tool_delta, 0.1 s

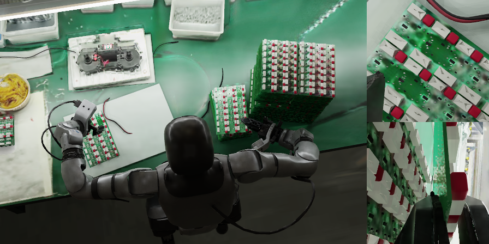R 202 1430 517, -87 20 46, -17 -98 9, 8. L -301 1445 515, 31 83 46, 87 -5 -50, 68. Camera 1504, 0 94 34, 100 0 0

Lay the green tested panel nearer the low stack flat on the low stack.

R500494501500500500515 L509495494502502501501
